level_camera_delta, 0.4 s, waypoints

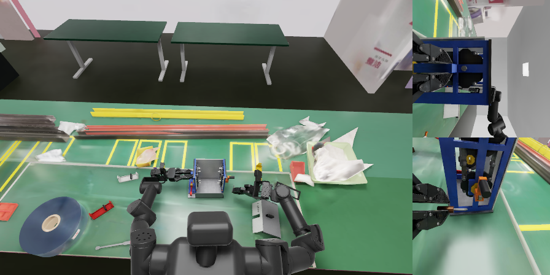R 199 1207 548, -61 73 31, 76 65 -6, 14. L -86 1132 632, 100 -5 0, 0 0 -100, 18. Camera 1324, 1 77 64, 100 -1 0

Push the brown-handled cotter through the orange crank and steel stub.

R473501508501495505486 L500510495498500502486
